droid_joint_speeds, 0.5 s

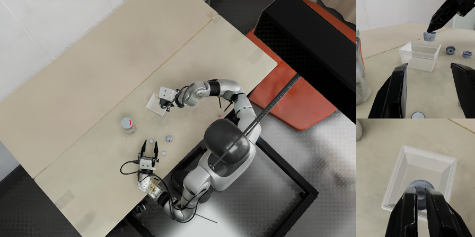R joints -71 -38 48 1 96 55 -36, 356 2 97, 56 40 -72, 57 -82 -1, 8. L joints 9 35 8 1 -41 -16 -60, 252 159 90, 65 -75 10, -76 -65 1, 39. Camera -24 255 1392, 21 -19 -96, -67 -74 0

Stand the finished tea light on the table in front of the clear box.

[0.06, 0.10, -0.12, 0.07, -0.11, 0.08, -0.02, 1.00, -0.01, 0.00, 0.00, 0.02, -0.01, 0.00, -0.02, 0.53]
